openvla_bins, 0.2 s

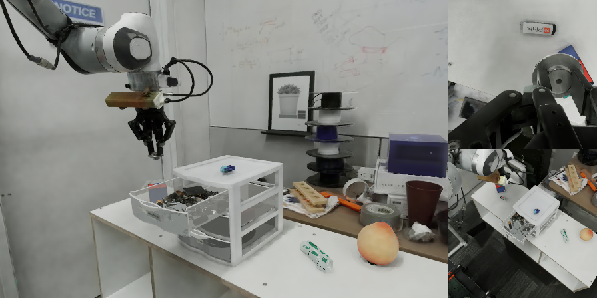R -192 4 789, 5 94 32, -96 -4 27, 24. Camera 339, -4 -98 -19

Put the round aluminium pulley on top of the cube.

115 133 159 127 128 128 0
